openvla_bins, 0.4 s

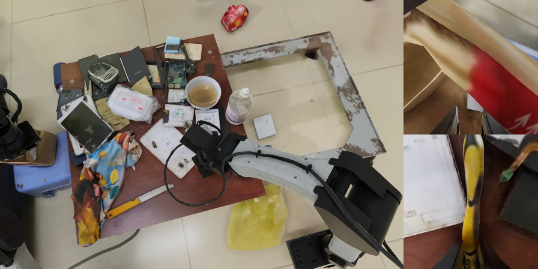R 21 74 770, -13 13 98, 84 -52 18, 13. L -508 42 744, -27 32 91, 74 -53 41, 21. Camera 768, 1 -32 -95

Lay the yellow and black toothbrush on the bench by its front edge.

125 115 93 133 121 128 0 144 104 69 143 127 138 67
